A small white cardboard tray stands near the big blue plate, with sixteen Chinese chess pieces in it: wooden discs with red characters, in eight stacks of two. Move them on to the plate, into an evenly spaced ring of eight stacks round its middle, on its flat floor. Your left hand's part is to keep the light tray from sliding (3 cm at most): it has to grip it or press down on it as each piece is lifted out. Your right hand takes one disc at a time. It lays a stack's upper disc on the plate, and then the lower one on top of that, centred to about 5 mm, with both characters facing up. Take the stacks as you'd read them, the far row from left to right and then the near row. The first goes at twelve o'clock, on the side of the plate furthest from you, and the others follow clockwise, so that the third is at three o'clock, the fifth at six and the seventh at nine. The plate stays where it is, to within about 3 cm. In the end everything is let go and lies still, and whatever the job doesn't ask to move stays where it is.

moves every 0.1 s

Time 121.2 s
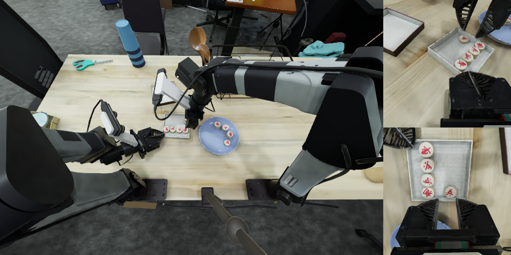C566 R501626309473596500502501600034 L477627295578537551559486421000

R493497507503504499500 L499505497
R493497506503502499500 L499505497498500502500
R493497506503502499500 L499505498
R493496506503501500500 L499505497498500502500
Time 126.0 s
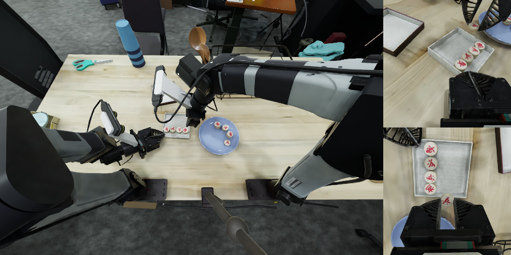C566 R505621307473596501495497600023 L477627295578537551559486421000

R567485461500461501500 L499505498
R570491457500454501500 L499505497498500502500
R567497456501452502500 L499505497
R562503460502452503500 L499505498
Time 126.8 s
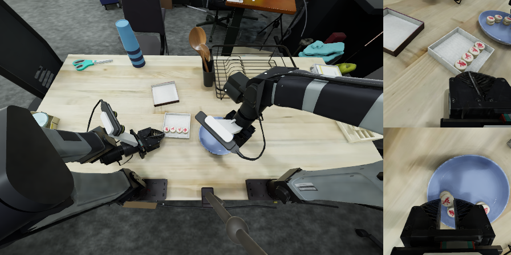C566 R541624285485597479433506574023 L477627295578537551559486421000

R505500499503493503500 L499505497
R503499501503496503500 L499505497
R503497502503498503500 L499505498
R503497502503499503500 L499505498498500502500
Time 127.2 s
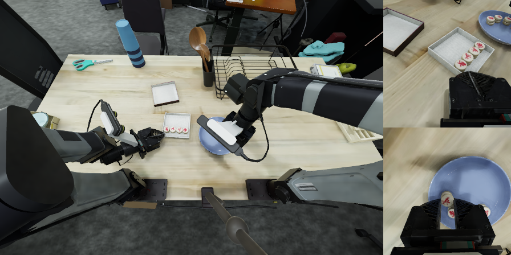C566 R541624285486597478430505571023 L477627295578537551559486421000

R503497502503500503500 L499505497498500502500
R502497502503500503500 L499505497
R501497501502500502500 L499505497498500502500
L499505497498500502500
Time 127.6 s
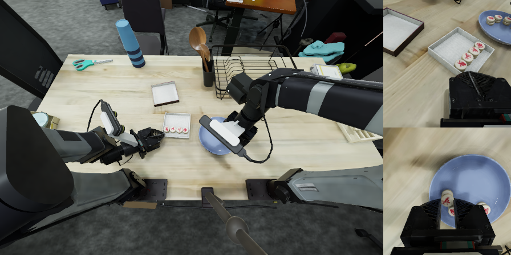C566 R542624285484597480429503571023 L477627295578537551559486421000

L499505498
L499505498
L499505497498500502500
L499505497
R499503499 L498500499498500502500
R499505499 L498496500
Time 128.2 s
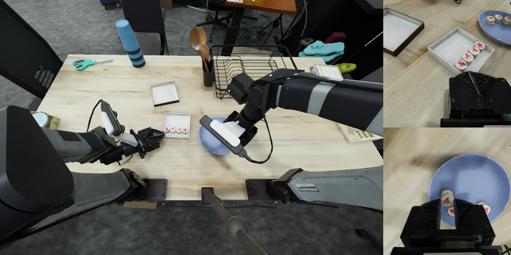C566 R542624285484597481429502571023 L477627295577537551559486421000

R500508498 L497487501
R500509499 L497479503
R500508498 L495475507
R500507498 L494472513506499500500
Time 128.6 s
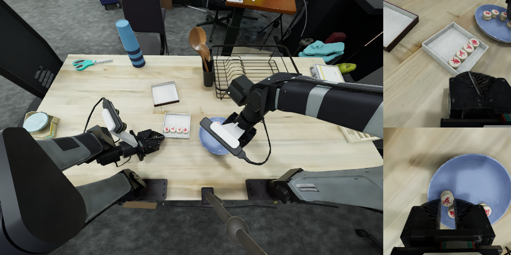C566 R542626285483597482429501571023 L477625292576545547559483421000

R500505498 L495475514507499498500
R500504498 L496479513508499497500
R500503498 L497481512507499497500
R500503498 L497481512508499497500
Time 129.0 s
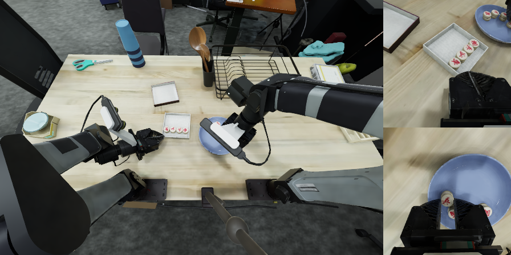C566 R542626285483597482429501571023 L477624292576546547559483421000

R500503499 L497481513508499497500
R500503498 L497481513508499496500
R499503498 L498482511507499496500
R499503498 L500486507506499496500
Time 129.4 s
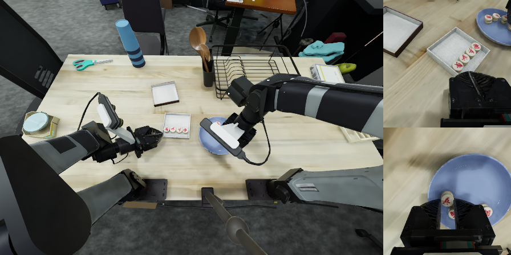C566 R542627285484597481430502571023 L476621294576544548559485421000

R499502499 L500490505505499497500
L500494503503499498500
L500497502
hold
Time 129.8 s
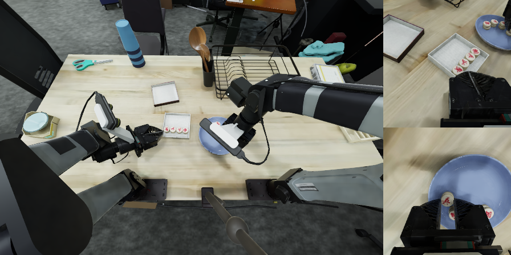C566 R542627285484597480430503571023 L476619295577540550559486420000

hold
hold
hold
R500499500500500500514 L500501504500502499500
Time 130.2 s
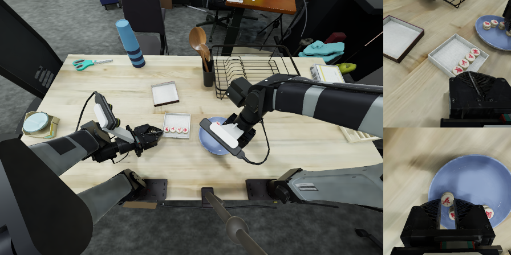C566 R542627285484597480430503571026 L476619295577540550559486420000

R500499500500500500514 L501501508500503499500
R499492502503500502509 L501501519500506498500
R498485503506500503500 L503501527500509497500
R497477503507500504500 L504503535499511496500
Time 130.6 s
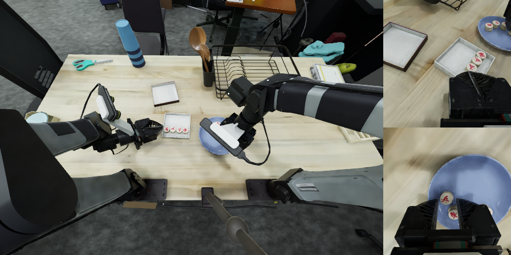C566 R542627285483597481430502571036 L476619301580539546554488417000

R495471503506501504500 L505504538499512495500
R482473506503506503500 L505505536500512496500
R468474513503511504500 L505507534501512496500
R447481516501519505500 L505509524502510497500
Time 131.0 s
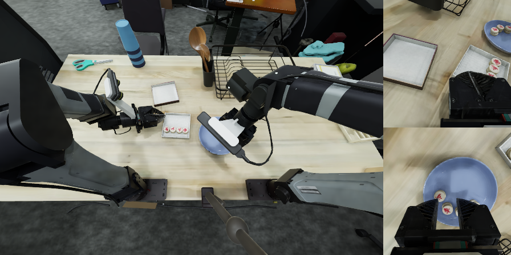C566 R538620286480597486432496573036 L476620314587536535542485411000

R435490517498526505500 L505512517502508498500
R422496519495533505500 L504512507502505499500
R416495520493538506500 L504512501501503499500
R412495521493541507500 L503512498
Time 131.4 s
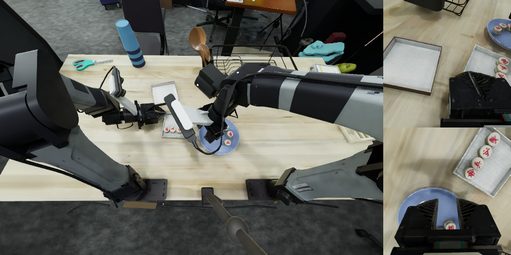C566 R511620293470595492455493589036 L477623319589534530537486408000

R413496520492542507500 L503512498
R422500518492540506500 L503513499
R431504518493537505500 L503513499
R449507516495530503500 L503513498
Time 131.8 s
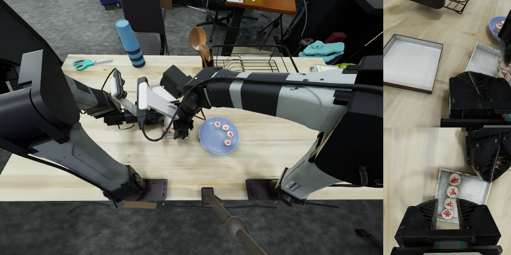C566 R485622298462592497488498599036 L477626320589533531537486408000

R462508515497524502500 L503512497
R478505512499516501500 L503510497
R487501510501511501500 L503508497
R492497508503506501500 L503508497
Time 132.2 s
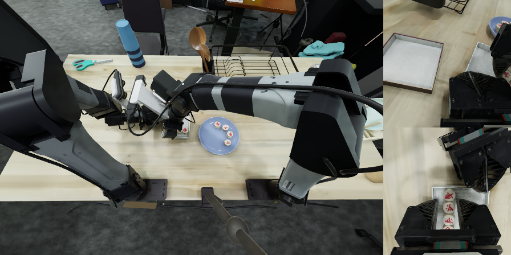C566 R479626300461592499503502600036 L477626320589532531537486408000

R493495506504504501500 L503508497
R495496505503502500500 L503508497
R496496504503502500500 L502508496
R497496504503501499500 L502508496
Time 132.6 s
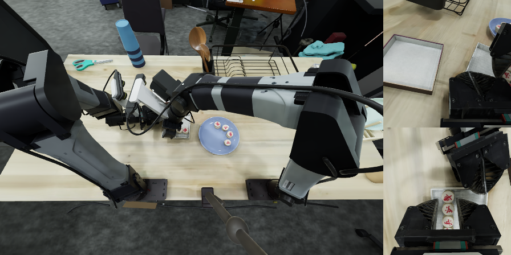C566 R479626300460592500504502600036 L477626320590531531536486408000

R497496504503501499500 L501508496498501503500
R496496504503501500500 L501508496498501503500
R497497503 L500508496497501503500
R499498502 L500507495497500503500
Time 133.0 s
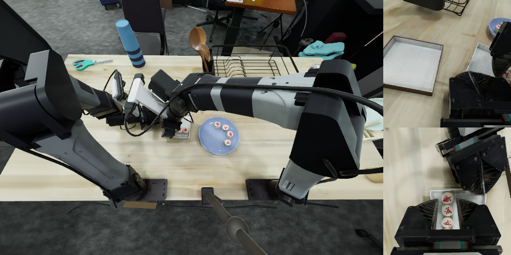C566 R478625301460592502505500600036 L478626320590530531536487408000

R499498502 L500507496497500503500
R499498501 L500507496497500502500
L499506495497500502500
L499506495497500502500
L499507495496500502500
R500500497499500500500 L499506495497500502500
R501502495499500499500 L499506495497500502500
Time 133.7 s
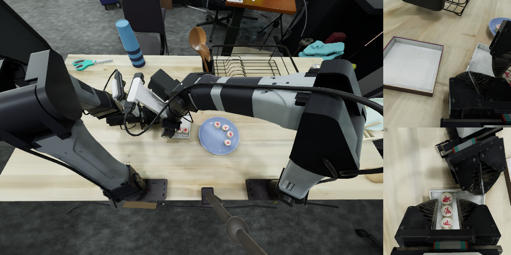C566 R478625301460592503506499600036 L478626320590530531536488407000

R501504496 L499506496497500502500
R501507497498500498500 L499506496497500502500
R502509498 L499506496497500502500
R502511498498500498500 L499506496497500502500
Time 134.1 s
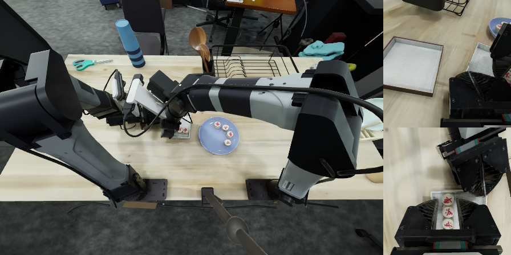C566 R477626301461592502506500600036 L478626320590530531536488407000

R502509498 L499506496497500502500
R502508499 L499506496497500502500
R502506499 L499506496497500502500
R502505499 L499506496497500502500
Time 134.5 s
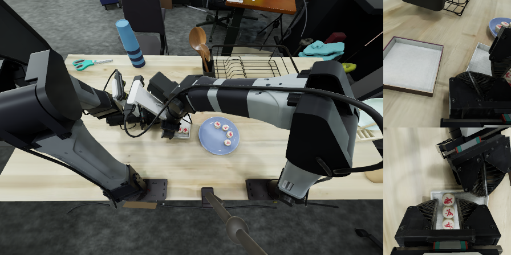C566 R478627301462592502506500600036 L478626320590530531536488407000

R502505499 L499506496498500502500
R501505499 L499506496498500502500
R501504499 L499506496497500502500
R502504498 L500506495497500502500
R502502499 L499506496497500502500
R501501499 L500506495497500502500
R502502498 L499506495497500502500
R502502499 L499506495497500502500
R502502499 L499506495497500502500
R502502498 L499506496497500502500
R502501499 L499506496497500502500
R502502498 L499506496497500502500
